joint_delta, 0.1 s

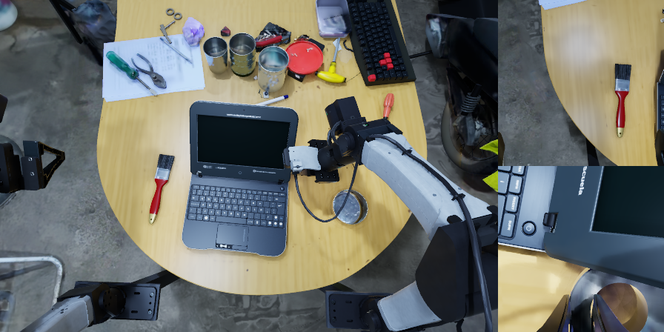R joints 15 112 76 -50 -25 -82, 336 -146 55, -5 42 -91, 99 15 1, 17. L joints 12 77 99 -84 6 12, 273 350 322, 48 -1 -88, -3 -100 -1, 98. Camera 156 -11 723, 27 1 -96, 4 -100 0

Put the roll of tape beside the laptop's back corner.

R513509487535502530493
